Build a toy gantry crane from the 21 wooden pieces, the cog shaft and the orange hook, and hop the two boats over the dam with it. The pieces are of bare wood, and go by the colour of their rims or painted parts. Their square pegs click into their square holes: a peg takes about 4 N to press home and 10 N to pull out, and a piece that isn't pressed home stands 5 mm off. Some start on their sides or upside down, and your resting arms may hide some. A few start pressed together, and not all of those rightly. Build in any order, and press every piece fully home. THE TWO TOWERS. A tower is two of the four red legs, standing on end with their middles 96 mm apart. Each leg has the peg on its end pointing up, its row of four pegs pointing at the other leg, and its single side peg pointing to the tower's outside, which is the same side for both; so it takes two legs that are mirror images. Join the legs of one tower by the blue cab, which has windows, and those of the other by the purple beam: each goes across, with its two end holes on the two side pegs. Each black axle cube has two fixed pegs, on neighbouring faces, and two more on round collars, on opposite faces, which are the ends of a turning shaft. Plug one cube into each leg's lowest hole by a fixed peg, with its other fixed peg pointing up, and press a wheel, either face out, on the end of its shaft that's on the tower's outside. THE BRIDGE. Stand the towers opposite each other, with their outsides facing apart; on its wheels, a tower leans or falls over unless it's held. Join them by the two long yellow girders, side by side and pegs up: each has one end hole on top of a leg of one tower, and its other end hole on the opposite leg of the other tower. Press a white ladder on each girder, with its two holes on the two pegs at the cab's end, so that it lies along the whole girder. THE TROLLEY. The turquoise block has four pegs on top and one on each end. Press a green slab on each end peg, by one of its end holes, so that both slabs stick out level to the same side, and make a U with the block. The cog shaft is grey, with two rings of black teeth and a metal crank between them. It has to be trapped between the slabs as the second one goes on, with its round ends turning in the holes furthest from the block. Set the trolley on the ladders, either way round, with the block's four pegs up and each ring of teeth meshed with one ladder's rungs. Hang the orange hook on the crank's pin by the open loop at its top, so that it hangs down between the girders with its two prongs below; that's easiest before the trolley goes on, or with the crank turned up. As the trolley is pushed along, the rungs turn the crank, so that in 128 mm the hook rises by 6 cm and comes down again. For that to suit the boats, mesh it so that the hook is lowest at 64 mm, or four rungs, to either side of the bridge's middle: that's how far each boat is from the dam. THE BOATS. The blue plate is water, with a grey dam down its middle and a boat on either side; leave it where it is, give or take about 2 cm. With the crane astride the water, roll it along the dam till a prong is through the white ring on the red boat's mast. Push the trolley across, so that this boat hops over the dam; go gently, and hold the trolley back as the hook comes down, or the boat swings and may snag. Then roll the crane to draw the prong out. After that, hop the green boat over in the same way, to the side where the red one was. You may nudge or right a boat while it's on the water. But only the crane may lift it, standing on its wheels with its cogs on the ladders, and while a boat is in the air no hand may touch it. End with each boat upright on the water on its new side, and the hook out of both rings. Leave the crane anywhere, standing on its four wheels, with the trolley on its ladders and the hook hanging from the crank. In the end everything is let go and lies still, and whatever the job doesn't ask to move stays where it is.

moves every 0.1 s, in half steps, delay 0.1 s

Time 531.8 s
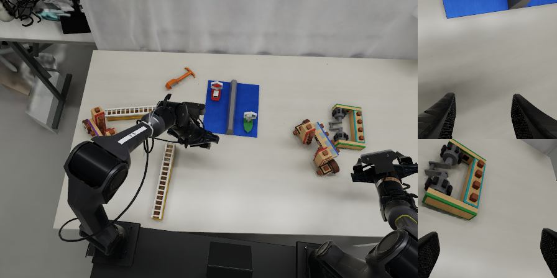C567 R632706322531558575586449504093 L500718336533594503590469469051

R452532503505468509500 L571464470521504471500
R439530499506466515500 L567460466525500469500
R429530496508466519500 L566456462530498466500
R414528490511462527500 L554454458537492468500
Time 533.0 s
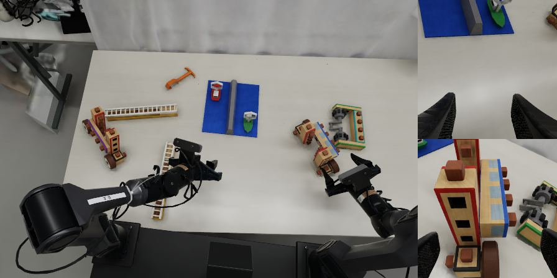C567 R605716321479548585588472537093 L502710321545569556588473462051

R490500499 L422502489518482516500
R492500499 L418506489516482518500
R494500499 L416506489514482519500
R496500498 L416506489512482519500
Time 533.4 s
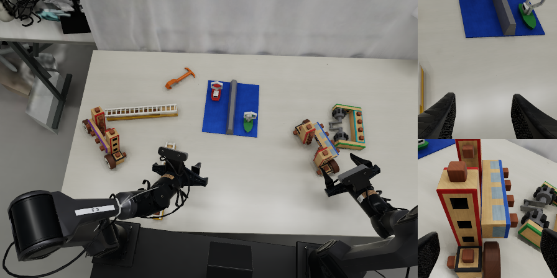C567 R605716321479548585588472538093 L488712319531568566594487469051

L443504492508486513500
L446514506505486511500
L449524514505484509500
L447530516503484510500
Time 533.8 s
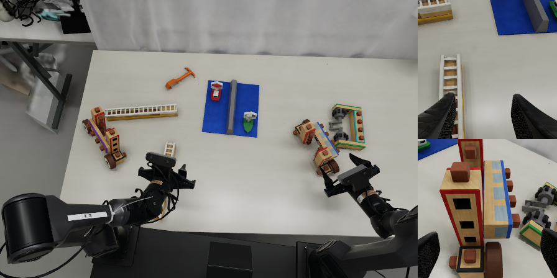C567 R604716321478548585588472538093 L477714319520567571597498476051

L458524517503484508500
L476524517500490504500
L488526517498492500500
L494528517498494498500
